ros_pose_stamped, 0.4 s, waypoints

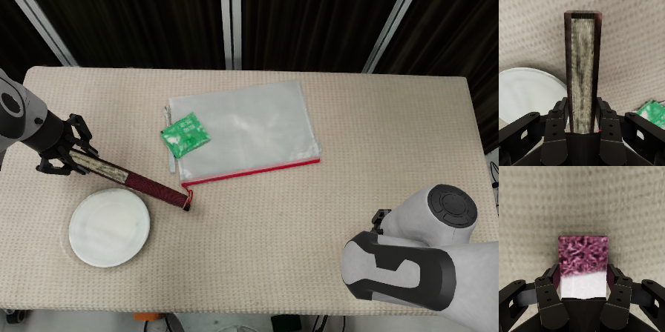R 310 -305 25, -5 0 -100, -100 -2 5, 55. L 469 328 107, -12 -32 -94, 94 -35 0, 31. Camera 188 -16 860, 35 -1 -94, 3 -100 2
right_pose: {position: {x: 0.3095, y: -0.3053, z: 0.0247}, orientation: {x: 0.713, y: -0.701, z: -0.020, w: 0.018}}
right_gripper: {position: 0.0551}
left_pose: {position: {x: 0.4688, y: 0.3278, z: 0.1074}, orientation: {x: 0.809, y: 0.561, z: -0.142, w: 0.101}}
left_gripper: {position: 0.0313}

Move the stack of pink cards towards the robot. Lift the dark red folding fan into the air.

right_pose: {position: {x: 0.3126, y: -0.3033, z: 0.0241}, orientation: {x: 0.714, y: -0.699, z: -0.021, w: 0.019}}
right_gripper: {position: 0.0550}
left_pose: {position: {x: 0.4686, y: 0.3282, z: 0.1073}, orientation: {x: 0.810, y: 0.560, z: -0.142, w: 0.100}}
left_gripper: {position: 0.0004}
